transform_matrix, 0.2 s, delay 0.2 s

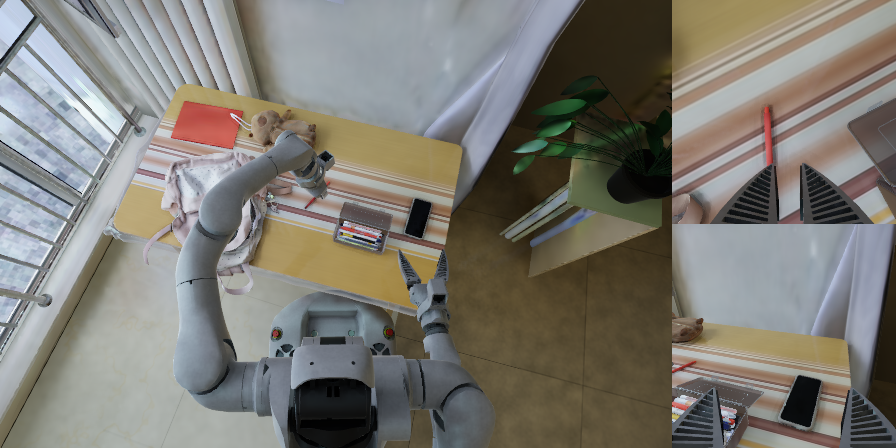R 335 -265 198, 93 -1 -38, 0 -100 1, 119. L 594 42 60, 13 -13 -98, -68 -74 1, 23. Camera 52 2 1277, 33 -1 -94, -1 -100 1
right matrix: 0.377 -0.004 0.926 0.335 0.005 -1.000 -0.006 -0.265 0.926 0.007 -0.377 0.198; gripper: 0.119
left matrix: 0.725 -0.677 0.125 0.594 -0.665 -0.735 -0.132 0.042 0.181 0.012 -0.983 0.060; gripper: 0.023

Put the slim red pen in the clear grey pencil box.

left matrix: 0.745 -0.652 0.140 0.604 -0.641 -0.758 -0.121 0.051 0.186 0.000 -0.983 0.044; gripper: 0.024
